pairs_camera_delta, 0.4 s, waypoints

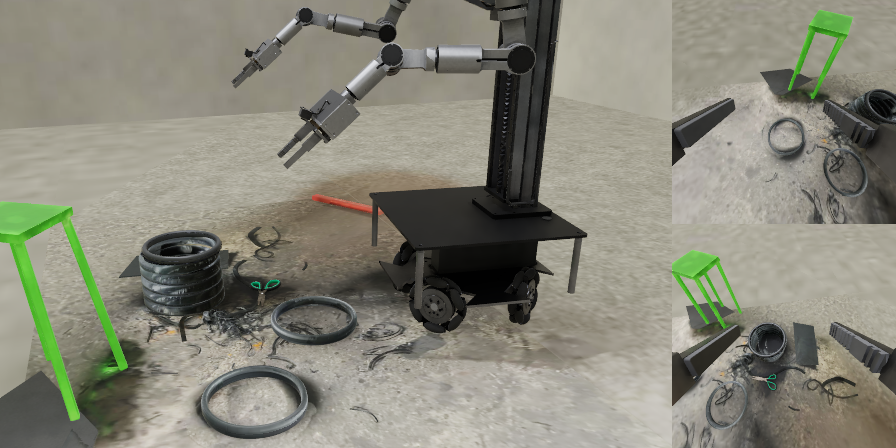R -322 -458 2057, -73 67 8, -20 -34 92, 92. L -106 -142 1356, -73 68 7, -21 -32 92, 92. Base. Camera 967, 0 -94 -34

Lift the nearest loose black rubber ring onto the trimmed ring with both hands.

R: position x=+0 y=+92 z=+34 | L: position x=+0 y=+92 z=+34 rotation rx=+0.0 ry=+0.0 rz=-0.1 | base forward=+0 left=+0 turn_left=+0.0
